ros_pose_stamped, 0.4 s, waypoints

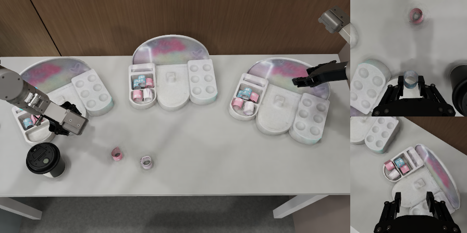R 547 -348 229, 47 33 -82, 57 -82 -1, 45. L 480 255 104, 7 -29 -95, -84 49 -21, 26. Camera 122 -23 833, 46 0 -89, -1 -100 -1
right_pose: {position: {x: 0.5468, y: -0.3485, z: 0.2292}, orientation: {x: -0.911, y: -0.283, z: -0.285, w: 0.092}}
right_gripper: {position: 0.0454}
left_pose: {position: {x: 0.4797, y: 0.2554, z: 0.1044}, orientation: {x: 0.483, y: -0.862, z: 0.147, w: 0.040}}
left_gripper: {position: 0.0257}

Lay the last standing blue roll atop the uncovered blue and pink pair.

right_pose: {position: {x: 0.5467, y: -0.3485, z: 0.2291}, orientation: {x: -0.911, y: -0.283, z: -0.285, w: 0.092}}
right_gripper: {position: 0.0458}
left_pose: {position: {x: 0.5176, y: 0.3772, z: 0.0964}, orientation: {x: 0.326, y: -0.942, z: 0.013, w: -0.082}}
left_gripper: {position: 0.0150}
